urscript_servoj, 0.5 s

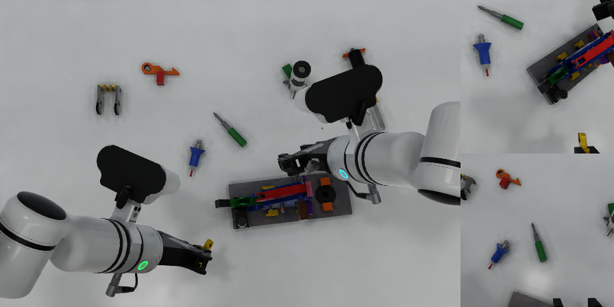R joints 55 89 -142 -93 57 56 53, 360 -48 114, 25 31 -92, 37 -91 -21, 30. L joints -79 -67 19 -108 -33 0 81, 228 99 111, -1 -43 -90, -47 -79 38, 6. Camera 168 60 929, 24 -1 -97, -6 -100 0
servoj([0.9515, 1.5450, -2.4805, -1.6241, 0.9862, 0.9774, 0.9243]) # right
rq_move(130) # right
servoj([-1.3731, -1.1656, 0.3315, -1.8831, -0.5690, -0.0080, 1.4079]) # left
rq_move(231) # left

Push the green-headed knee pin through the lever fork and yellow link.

servoj([1.0880, 1.7761, -2.6313, -1.3834, 0.7965, 0.9033, 0.7959]) # right
rq_move(135) # right
servoj([-1.3698, -1.1628, 0.3331, -1.8831, -0.5663, -0.0081, 1.4114]) # left
rq_move(255) # left
